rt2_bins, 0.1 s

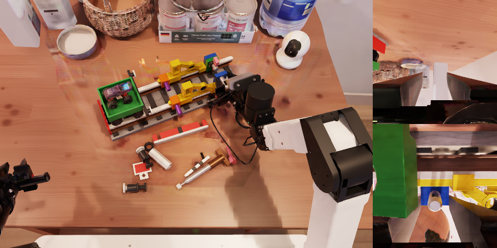R 508 -116 72, 87 42 -27, -44 90 0, 36. L 205 349 150, 79 20 -58, -25 97 0, 33. Camera 3 -4 784, 45 -2 -90, 2 -100 3

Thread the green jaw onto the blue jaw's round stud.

0 126 127 126 128 129 128 187 128 128 128 128 128 128 155
